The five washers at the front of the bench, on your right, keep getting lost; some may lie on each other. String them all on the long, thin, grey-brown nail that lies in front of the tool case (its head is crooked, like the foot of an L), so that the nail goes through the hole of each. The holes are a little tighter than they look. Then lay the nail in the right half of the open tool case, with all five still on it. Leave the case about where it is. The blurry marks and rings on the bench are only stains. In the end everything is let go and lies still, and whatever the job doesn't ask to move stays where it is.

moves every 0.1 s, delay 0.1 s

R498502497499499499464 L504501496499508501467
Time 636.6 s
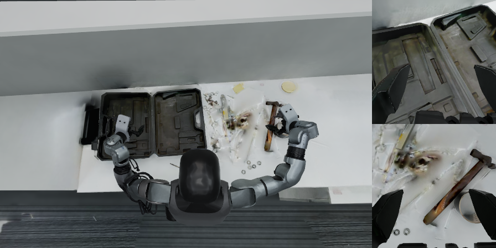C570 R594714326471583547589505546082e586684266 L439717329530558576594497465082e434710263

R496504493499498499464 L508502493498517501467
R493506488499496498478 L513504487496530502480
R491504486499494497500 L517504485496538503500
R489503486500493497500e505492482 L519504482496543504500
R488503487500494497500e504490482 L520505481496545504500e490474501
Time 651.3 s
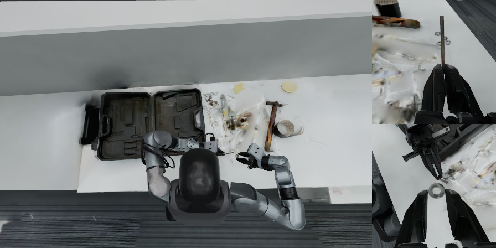C570 R551722289426561527549522584021e585688230 L542739294593534484483499401004e465691300

L502497500
R500501498 L502497500
R500501498 L502497500
R500501498 L502497500
R500501498 L502497500
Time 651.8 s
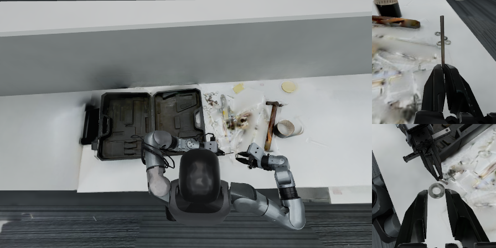C570 R551722289425561527549523584021e585689231 L542739294593533484483499401004e465691300

R500501498 L501497499
R500501498
R500501498
hold
hold
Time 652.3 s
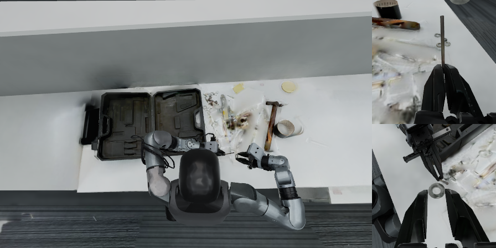C570 R550723289425561527549523584021e585689231 L542739294593533483483499401004e465691300

hold
hold
R499502505e501503504
R496507515501501501490e504506515
R496510519e505505519
R497509511e503502513
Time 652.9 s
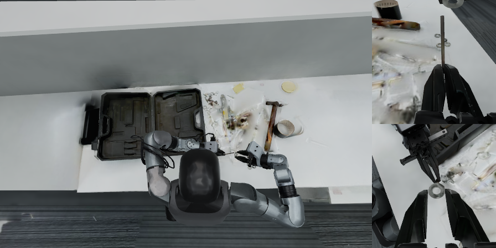C570 R550724292425560528550524584021e586690233 L542738294593532484483499401003e465691300

R499505503
hold
hold
hold
hold
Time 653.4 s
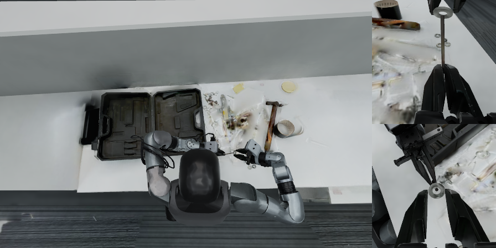C570 R549726294425560528550525583021e586690235 L542738294593532484483499401003e465691300

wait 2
R499500500
R499501500
R498501500
R498502500
R498502500
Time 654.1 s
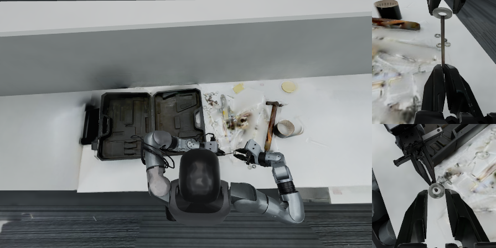C570 R549726294425560528550524583021e586690235 L542738294593532484483499401003e465691300

R498502500
hold
R498501500
R498502500
R498502500
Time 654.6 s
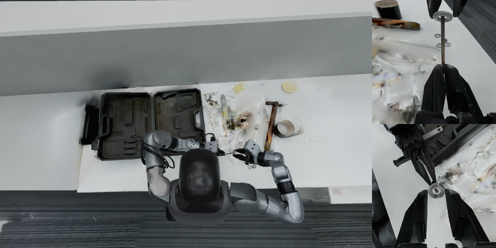C570 R548726294425560528550525583021e586690235 L542738294593532484483499401003e465691300

R498502501
R498502500
hold
hold
hold
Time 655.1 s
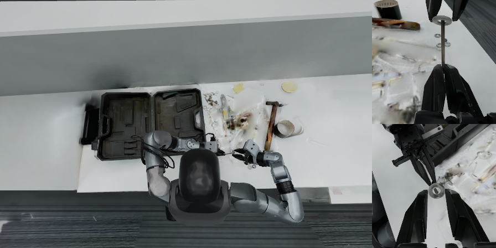C570 R548727294425559528550524583021e586691236 L542738294593532484483499401003e465691300

hold
R497503500
R496505501
R494508502
R493510501
R495507500499499500516
R497503499499499499516
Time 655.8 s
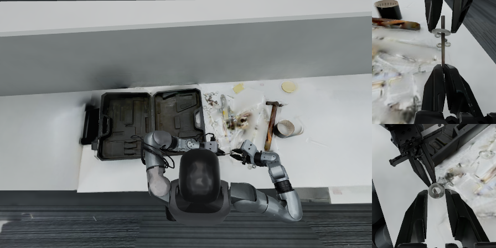C570 R546730294425559528550524583022e586692236 L542738294593532484483499401003e465691300

R499501500500500499511
hold
hold
hold
hold
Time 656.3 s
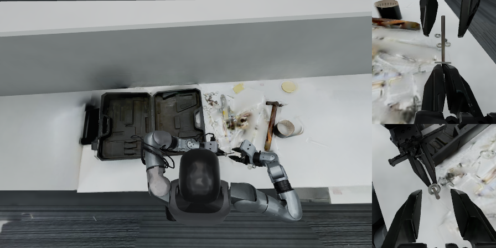C570 R545730294425560528550524583035e586692236 L542738294593532484483499401003e465691300

R506504495499498496500
R512507491499496493500
R525513488499493486500
R534518490499491480500
R543524493499489476500
R547526495499488474500
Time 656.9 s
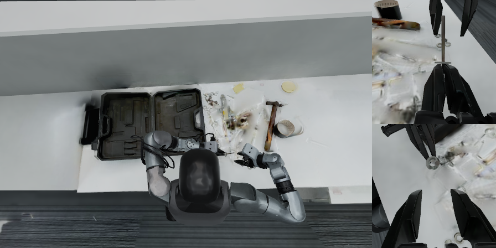C570 R554736290435573520546518587035e587689236 L542738294593532484483499401003e465691300

R550529495498489474500
R550529495497488474500
R550529495497488474500
R550530494497488473500
R543526494497491477500
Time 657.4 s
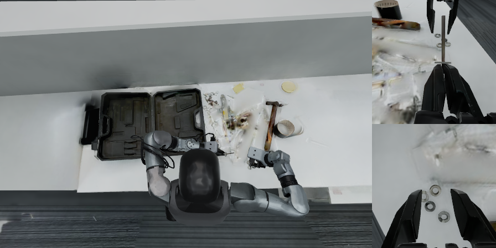C570 R575748288465593508534505594035e588685240 L542738294593532484483499401003e465691300

R536521495497492481500
R525513496498495487500
R519509497498496491500
R511504499499498495500
R507502500500499497500
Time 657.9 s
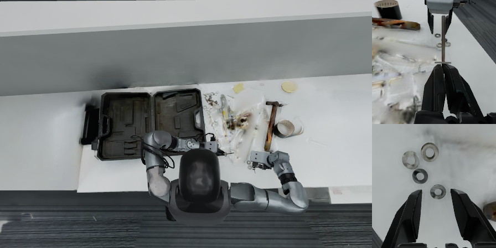C570 R586755286485599502526502597035e589686243 L542738294593532484483499401003e465691300

R504500500
R503499501
R502499501
R503499501
R503499501
R503499501
R503499501
R503499502
R503498502
R503499502
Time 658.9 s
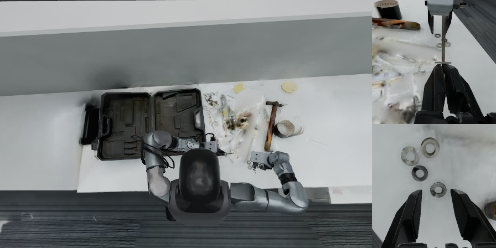C570 R587756286486599502525501597035e589686243 L542738294593532484483499401003e465691300

R503499501
R503499501
R503499501
R503499501
R504501500
R505503500
R504504500
R503504501
R502504501
R502503501
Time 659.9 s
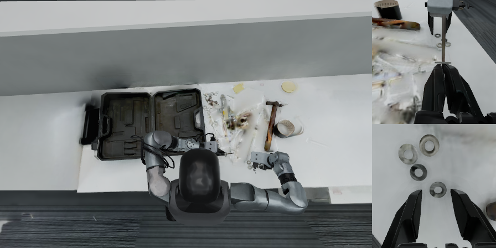C570 R588757286487599502525501597035e588687244 L542738294593532484483499401003e465691300

R503502500
R503502499
R502502499499500500475
R501502499499500500475
R501502498499501500486
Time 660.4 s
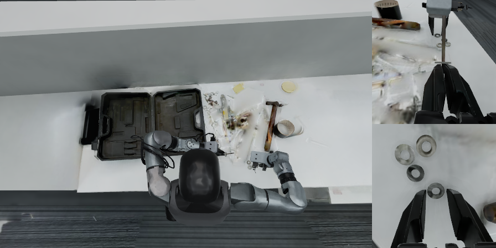C570 R588757287487599503524500597023e588687244 L542738294593532484483499401003e465691300

R502502497499501499491
R502502497499501499491
R502502497499501500491
R501494497499502503490
R501486497499504507490
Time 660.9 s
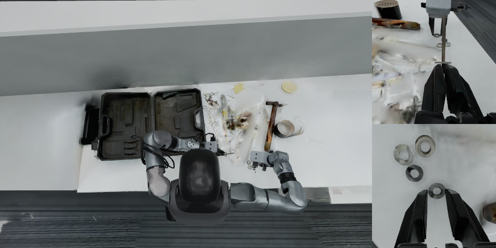C570 R588757287487599503524500597021e588687244 L542738294593532484483499401003e465691300

R487473500501507515490
R474463507504509520490
R462459510505511524490
R456457514506511525490
R455457512505511525490
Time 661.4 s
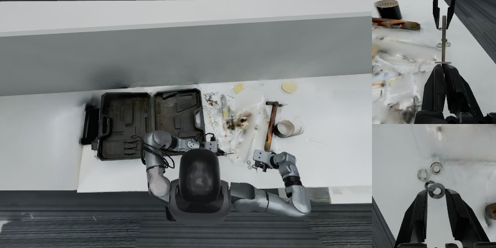C570 R579746285464593506535508593021e588683240 L542738294593532484483499401003e465691300

R454457510505511525490
R455458509504512525490
R454458509504512525490
R460464512503510523490
R464470515503509521490
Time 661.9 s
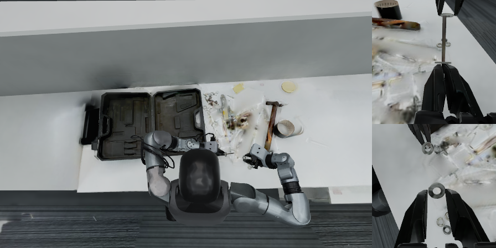C570 R559729289435573520547517587021e587684234 L542738294593532484483499401003e465691300

R474484514501506515490
R480495509500504510490
R488503504499502505490
R493504501499501503490
R497502500
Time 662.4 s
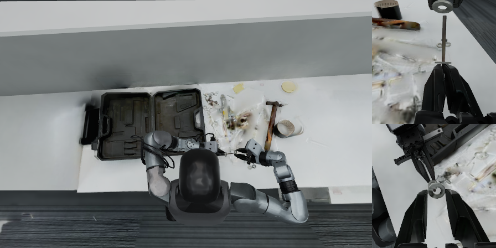C570 R550725294426561527549523584021e587686236 L542738294593532484483499401003e465691300

hold
hold
R499498501
R499498501
hold
hold
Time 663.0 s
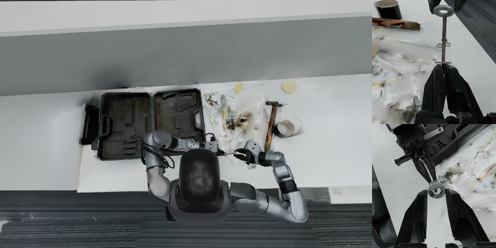C570 R549725294425560527549524584021e587686236 L542738294593532484483499401003e465691300

R500500500e500500499
R499500499e499501498
R499501499e499501498
R499501499e499500498
hold
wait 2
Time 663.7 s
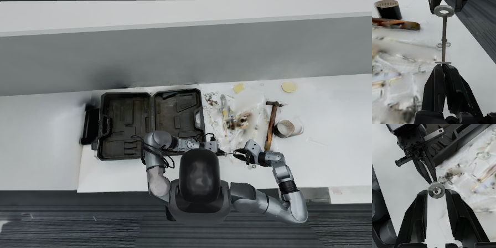C570 R549725293425560527549524583021e587687235 L542738294593532484483499401003e465691300

hold
R500501499
R501501499
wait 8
R500501500
R500502500
hold
R499502500
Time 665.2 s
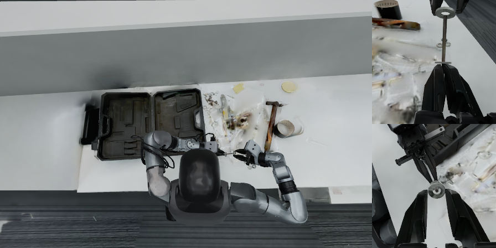C570 R549726293425560527549525584021e587687235 L542738294593532484483499401003e465691300

R499501500
R498502501
R498502501
R498502501
R498502500
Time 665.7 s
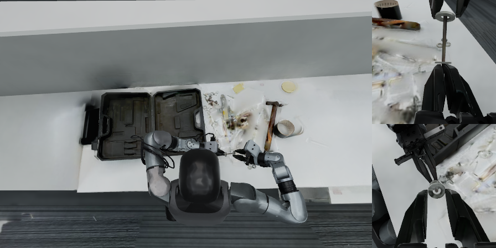C570 R548726293425560527549525583021e587687235 L542738294593532484483499401003e465691300

R497502501
R498502501
R498501500
hold
hold
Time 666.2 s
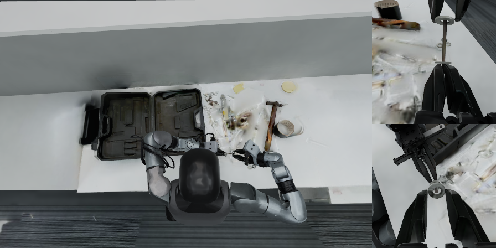C570 R548727293425560527549525583021e587688236 L542738294593532484483499401003e465691300

hold
R497503500
R495505501
R493508501
R492510501
R495507501500500500516
R497504500500500500516
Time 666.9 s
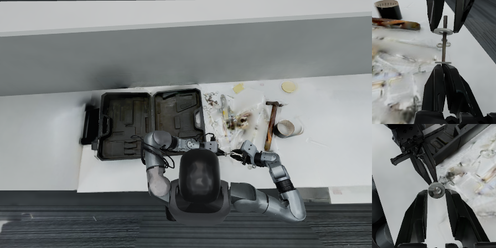C570 R546730294425560527550524583022e587689236 L542738294593532484483499401003e465691300

R499501500500500500511
hold
hold
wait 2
R505503495500498496500
R510507491500496492500
